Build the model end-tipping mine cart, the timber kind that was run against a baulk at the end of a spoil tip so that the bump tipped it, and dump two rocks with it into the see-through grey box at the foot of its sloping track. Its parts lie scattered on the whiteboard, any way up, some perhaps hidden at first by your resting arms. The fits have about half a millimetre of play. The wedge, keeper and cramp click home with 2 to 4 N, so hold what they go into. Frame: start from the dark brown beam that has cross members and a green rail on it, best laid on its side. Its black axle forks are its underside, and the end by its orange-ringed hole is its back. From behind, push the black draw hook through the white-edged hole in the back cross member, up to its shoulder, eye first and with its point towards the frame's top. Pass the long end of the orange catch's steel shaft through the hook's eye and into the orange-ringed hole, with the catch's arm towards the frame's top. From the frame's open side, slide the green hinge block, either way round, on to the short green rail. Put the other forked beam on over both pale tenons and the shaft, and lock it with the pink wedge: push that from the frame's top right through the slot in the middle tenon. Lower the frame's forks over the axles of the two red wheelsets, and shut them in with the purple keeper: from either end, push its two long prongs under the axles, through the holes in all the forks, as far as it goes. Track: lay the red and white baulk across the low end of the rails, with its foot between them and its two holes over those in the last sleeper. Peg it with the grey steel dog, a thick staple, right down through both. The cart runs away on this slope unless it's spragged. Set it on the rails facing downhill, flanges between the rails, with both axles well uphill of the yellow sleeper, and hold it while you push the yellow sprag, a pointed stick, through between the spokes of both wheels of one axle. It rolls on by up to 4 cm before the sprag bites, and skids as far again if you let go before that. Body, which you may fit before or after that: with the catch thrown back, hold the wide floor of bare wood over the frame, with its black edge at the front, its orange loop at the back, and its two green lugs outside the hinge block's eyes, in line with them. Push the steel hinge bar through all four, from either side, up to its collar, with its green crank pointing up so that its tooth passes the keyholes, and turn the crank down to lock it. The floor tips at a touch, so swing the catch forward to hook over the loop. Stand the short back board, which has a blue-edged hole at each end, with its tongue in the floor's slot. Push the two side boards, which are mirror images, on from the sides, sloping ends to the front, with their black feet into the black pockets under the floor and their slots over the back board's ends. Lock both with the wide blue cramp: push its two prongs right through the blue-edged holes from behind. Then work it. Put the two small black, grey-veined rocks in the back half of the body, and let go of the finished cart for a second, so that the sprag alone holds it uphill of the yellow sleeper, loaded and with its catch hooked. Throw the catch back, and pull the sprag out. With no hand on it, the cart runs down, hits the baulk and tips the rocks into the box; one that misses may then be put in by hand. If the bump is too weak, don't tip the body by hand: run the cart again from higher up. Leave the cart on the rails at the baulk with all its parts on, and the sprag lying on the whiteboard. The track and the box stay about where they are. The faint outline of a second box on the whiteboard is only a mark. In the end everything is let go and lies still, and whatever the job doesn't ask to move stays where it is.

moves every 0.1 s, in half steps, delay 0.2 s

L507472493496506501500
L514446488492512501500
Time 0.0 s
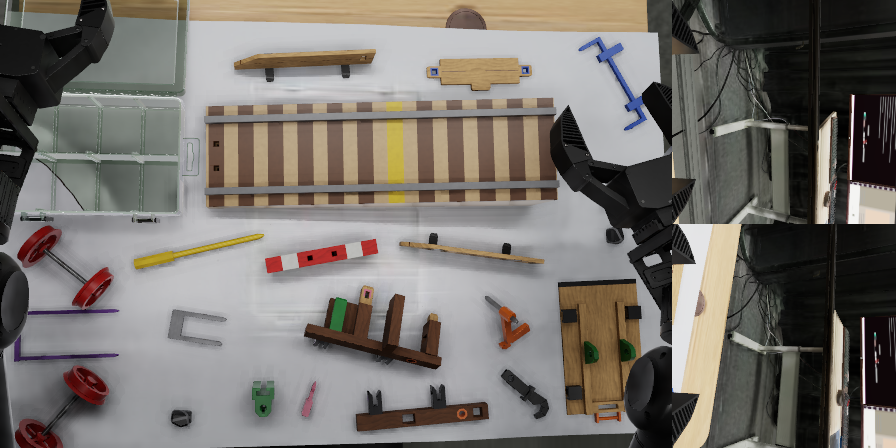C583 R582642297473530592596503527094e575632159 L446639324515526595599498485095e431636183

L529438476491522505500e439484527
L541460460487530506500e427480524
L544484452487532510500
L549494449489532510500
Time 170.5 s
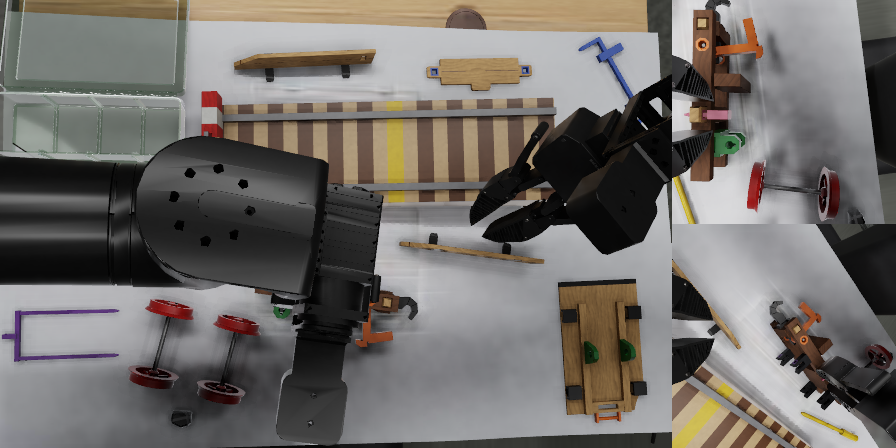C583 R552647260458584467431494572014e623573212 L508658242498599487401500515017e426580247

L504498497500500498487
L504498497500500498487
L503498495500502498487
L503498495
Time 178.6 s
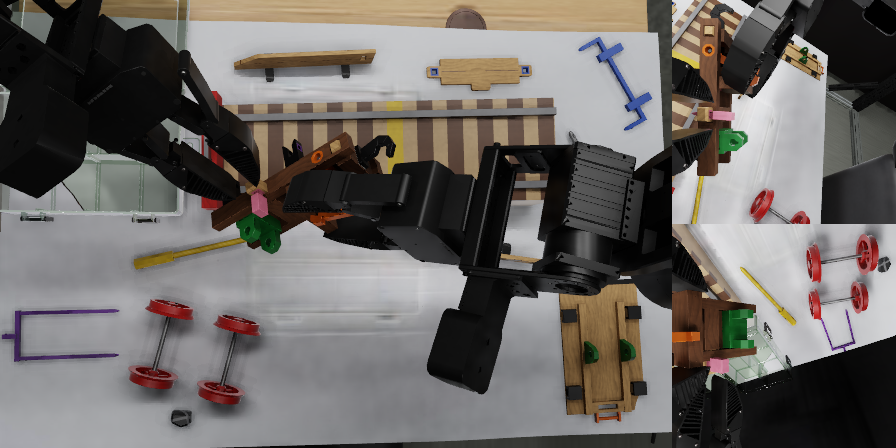C583 R505634262426567508439428533060e621580212 L491629269562565457422548459023e400584234

L433524499509482505500
L440534490510482503500
L442538486511484505500
L462524489506490503500
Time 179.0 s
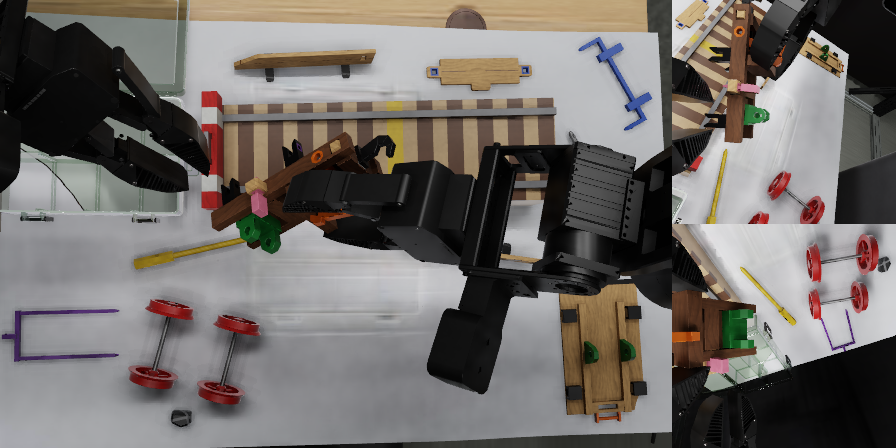C583 R505634262426567508439428533060e621580211 L478633270565570469426548454023e391582227

R514486500498500502490 L464522487510490501500
R528472500497500505490 L453532484516484500500
R539466507497502505490 L439542480516482502500
R525478507 L466526485510490501500
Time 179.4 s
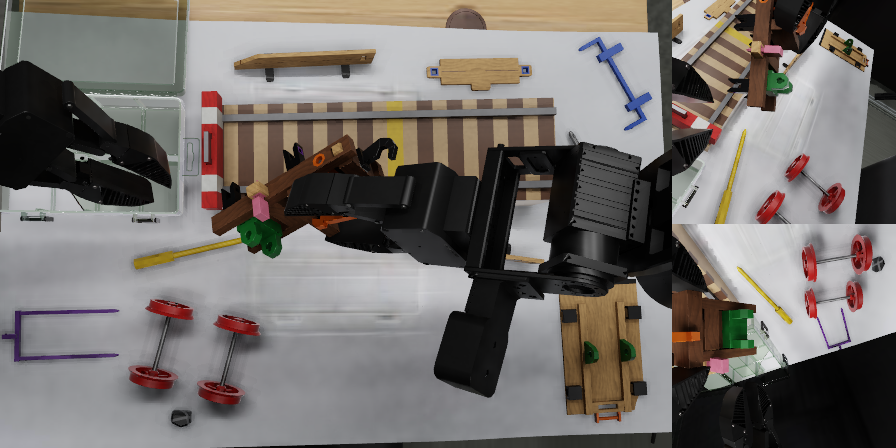C583 R507631261425566507440428534060e622579210 L469639268566573483430551451023e383580217

R529470502493500507490 L467524482514490498500
R542454494484500516490 L457530482522488495500
R547454504484504514490 L450536477518486498500
R538460497480506515490 L456532474522488495500
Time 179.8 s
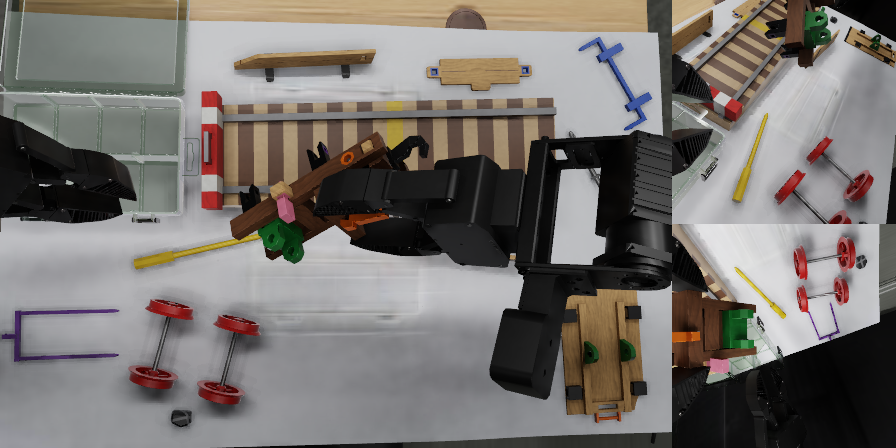C583 R513624260420560502445426539060e624576206 L459645265567574498435558452023e375577205

R533458487474504518490 L452534470527486490500
R525476492481504511490 L464526475517490494500
R514486488479506509490 L470526470517492492500
R509480475467508513490 L466524472528490486500
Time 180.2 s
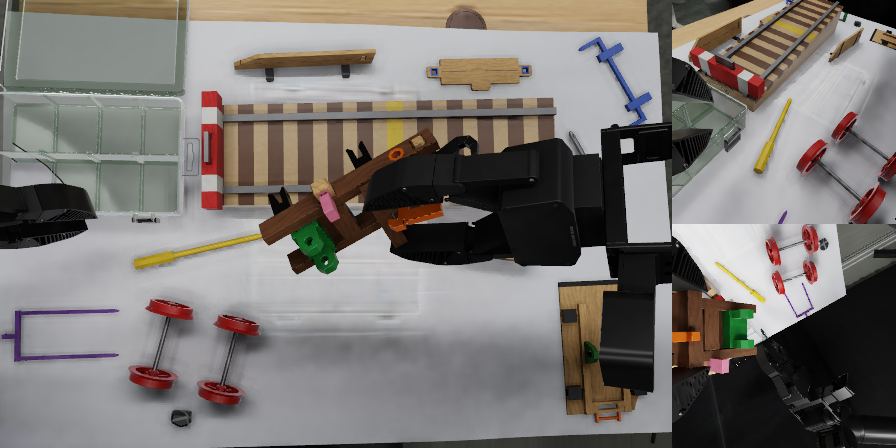C583 R520615259414551497454427551060e627573202 L450652261570570516442568456023e370572191

R504484467463512509490 L456532462528488484500
R495490464465514507490 L468526460528488482500
R484496458464514505490 L474520461526488480500
R478502459464516503490 L480516456525490478500
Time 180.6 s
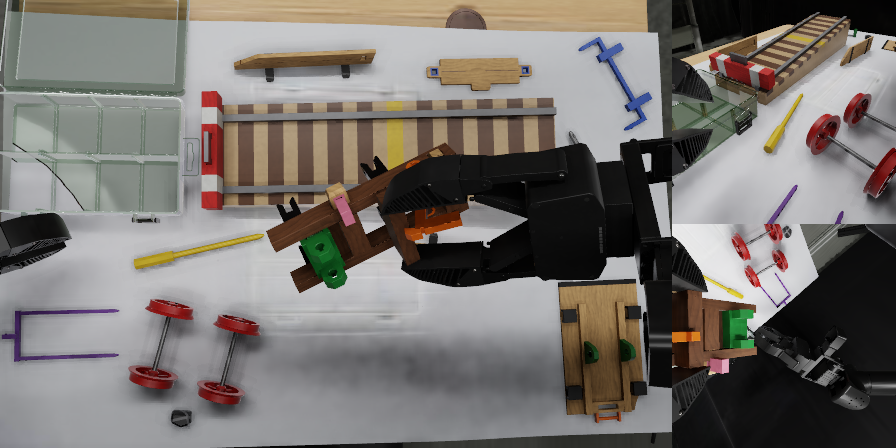C583 R520611254410543493465438570060e629571198 L443655257575554537454584471023e368567182

R470508456466518501490 L490512471514496488500
R465512454468520500490 L498510482
R461516451467522498490
R457520451469524498490
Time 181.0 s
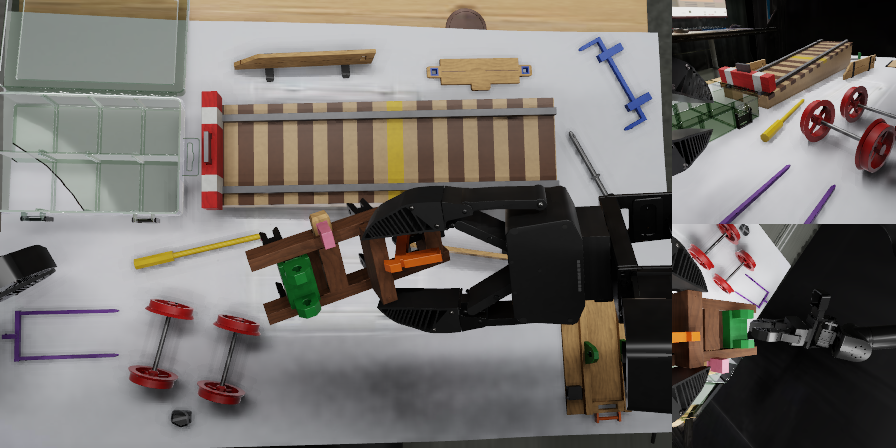C583 R514612247409541497478457588060e630569193 L440657252578543545463590479023e367566178

R451526450471524498490
R447530449471524496490
R445534449473522496490
R445534449477520497490
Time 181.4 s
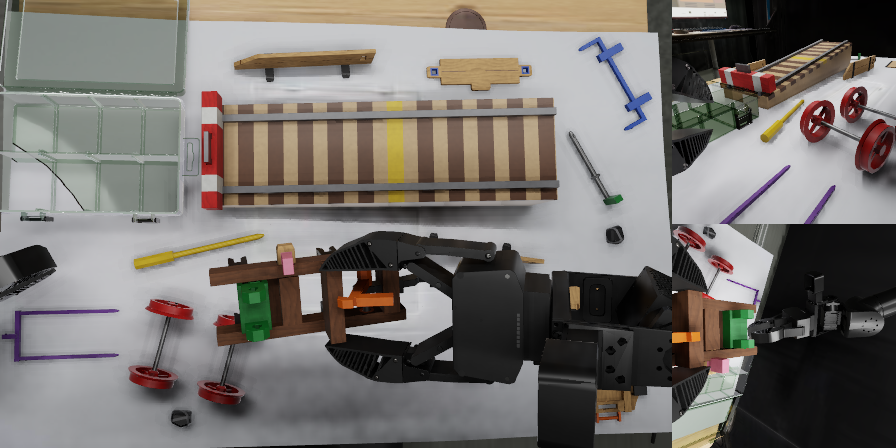C583 R505618240410544507496477597060e630569192 L440657252578543545463590479023e367566178

R460526461484514498490
R461528463486512498490
R455540468484518498490e476562532
R448542457482516498490e468574533
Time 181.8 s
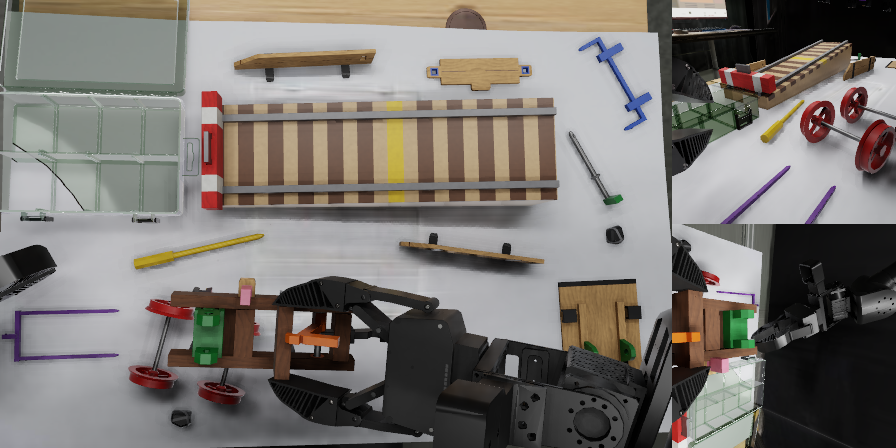C583 R497624235413547515510488599060e628576197 L441657252578542545463591479023e367566178

R453544464486514500490
R457542470492510499490
R468544474492508499490
R475534477492506499490
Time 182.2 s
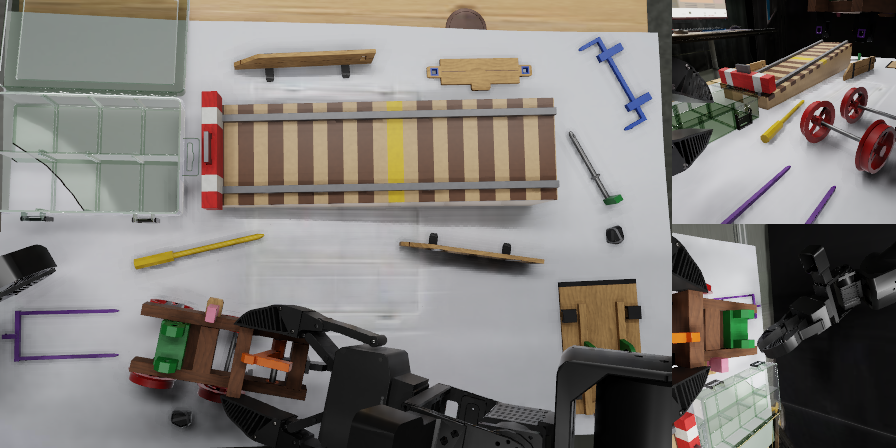C583 R487633229416550520522497598060e622588203 L441657252578542545463591479023e367566178

R486524484494504499490
R488522489
R493524493
R495524491
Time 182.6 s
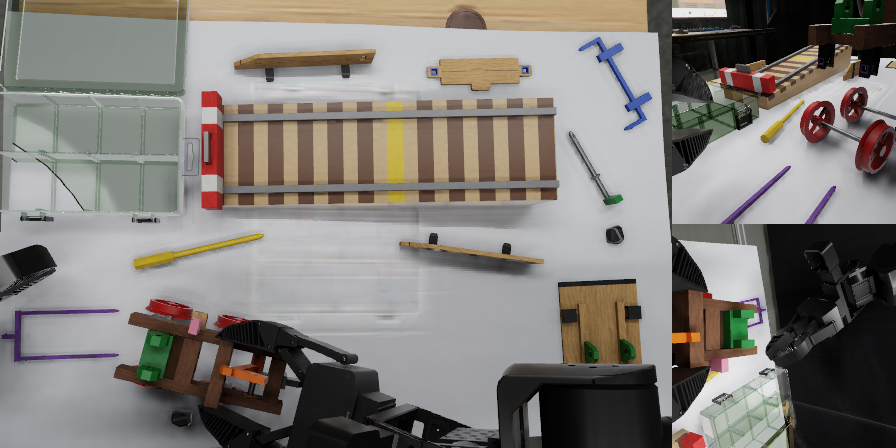C583 R483638226417551522525499597060e618595205 L441657252578542545463591479023e367566178

R495518491
R495516493
R495516493
R495516493
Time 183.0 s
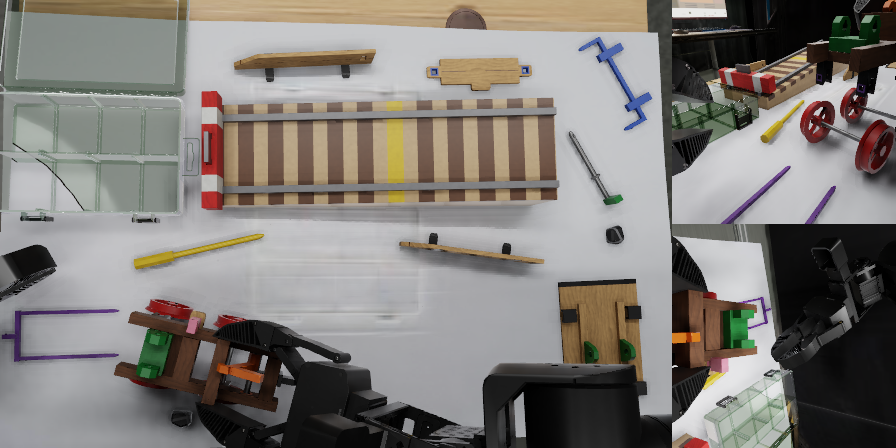C583 R483642226417551522525499597060e617597204 L441657252578542545463591479023e367566178

R495514491
R497508492
R497504494
R497500496
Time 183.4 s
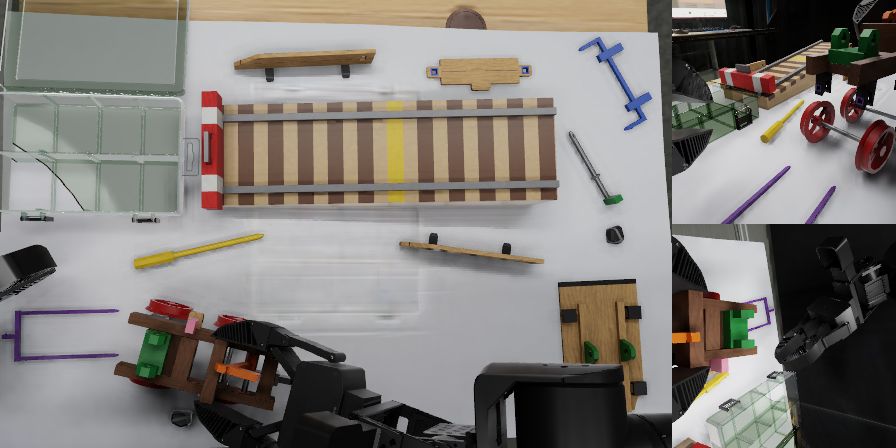C583 R482644225417551522525500597060e616598204 L441657252578542545463591479023e367566178

R499500494
R499500496
R499500496
R499500496
R499500496
R499500496
R499500496
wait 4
R500506498
R501510496
R502520498
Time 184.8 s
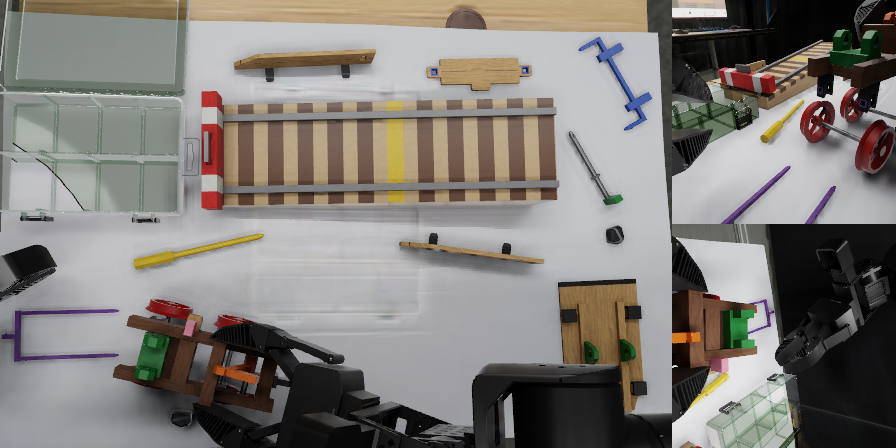C583 R482644225416550521524500597060e616598204 L441657252578542545463591479023e367566178

R502524502
R502522502
R500516500
R500516500
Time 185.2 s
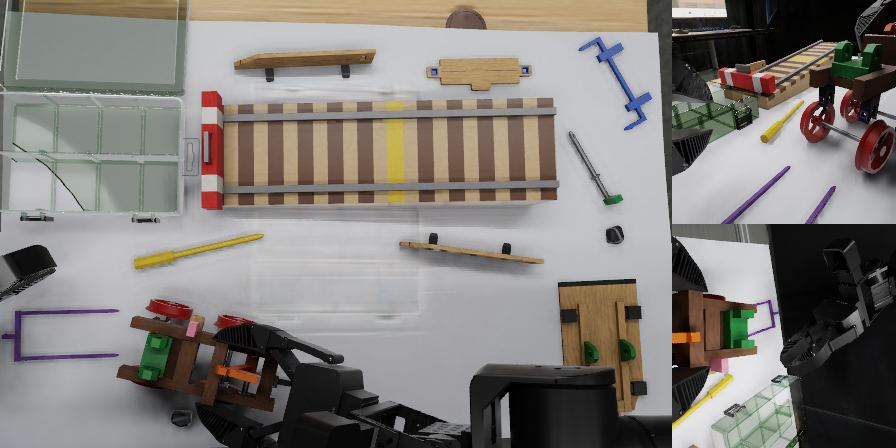C583 R482648224416551521525500597060e616599203 L441657252578542545463591479023e367566178

R500516500
R500516502
R498512502
R498512502
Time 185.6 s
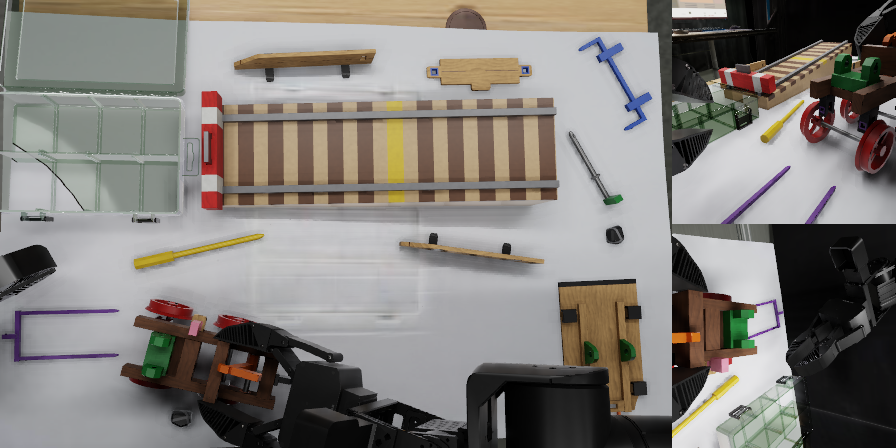C583 R482651224416551521525500597060e616600203 L441657252578542545463591479023e367566178

R500506500
hold
hold
hold
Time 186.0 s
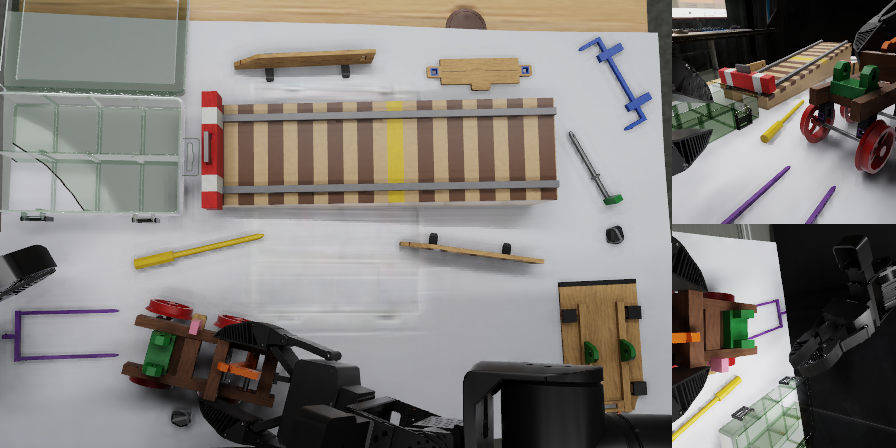C583 R482652224416551521525500597060e615600203 L441657252578542545463591479023e367566178

R500504502
R500506502498500498490
R500510502
R501510504
R501512504
R500514500
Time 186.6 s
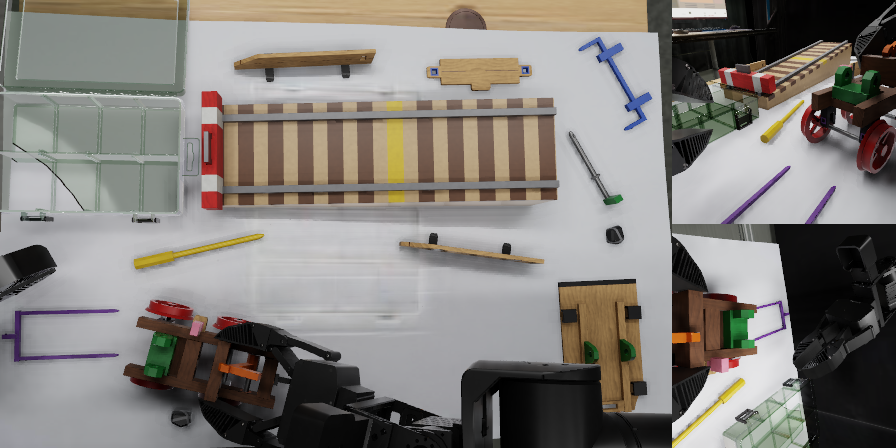C583 R482653225417551521525501597060e615601202 L441657252578542545463591479023e367566178

R500514500
R498512500
R498512500
R500512500
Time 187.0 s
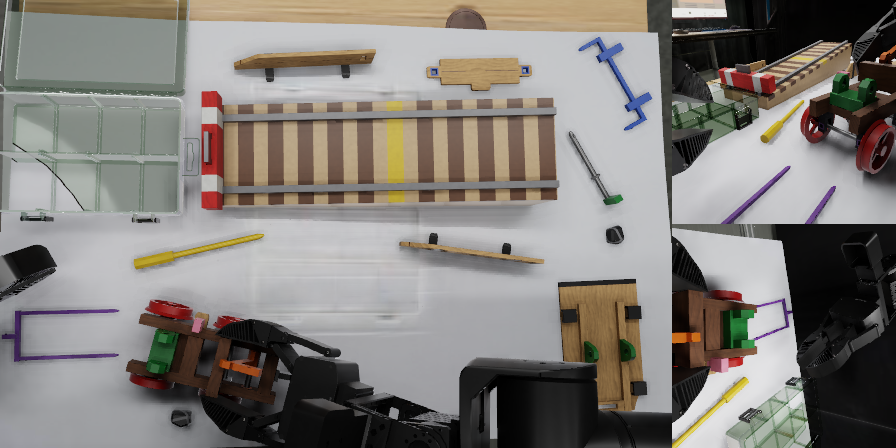C583 R482656225417552521525501597060e615601202 L441657252578542545463591479023e367566178

R500508502
hold
hold
hold
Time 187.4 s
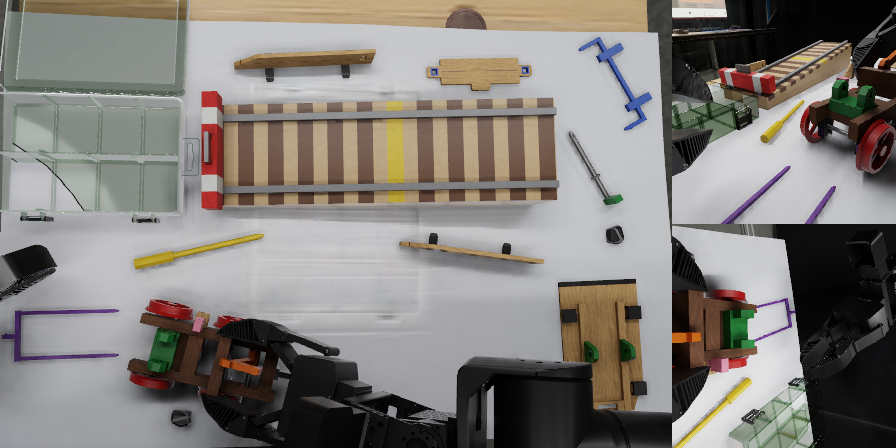C583 R482657225417551521525501597060e615602202 L441657252578542545463591479023e367565177

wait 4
L483480496490502503500
L467460494481506507500
L454460504475506511500
L454476506470504514500
L456488504467500513500
L458494502467498509500
